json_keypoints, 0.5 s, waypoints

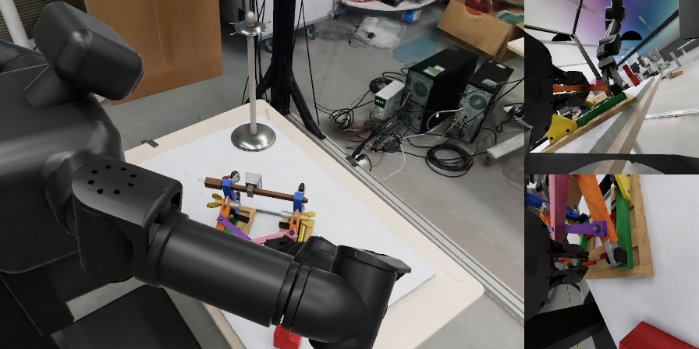R 244 -80 45, -21 63 -75, -84 -51 -19, 21. L 248 8 92, 64 -76 -1, 40 34 -85, 14. Camera -52 -630 977, 40 59 -70, 83 -56 0
{"right": {"points": [269.9, -155.7, 134.6, 261.3, -69.8, 48.9, 227.0, -90.5, 41.2]}, "left": {"points": [170.8, 99.8, 92.6, 254.8, 13.9, 77.3, 241.3, 2.3, 106.3]}}

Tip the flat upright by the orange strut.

{"right": {"points": [270.4, -145.7, 122.8, 259.2, -59.8, 37.3, 225.6, -81.1, 29.9]}, "left": {"points": [170.3, 99.7, 92.8, 252.6, 12.4, 83.7, 244.7, 5.4, 100.7]}}
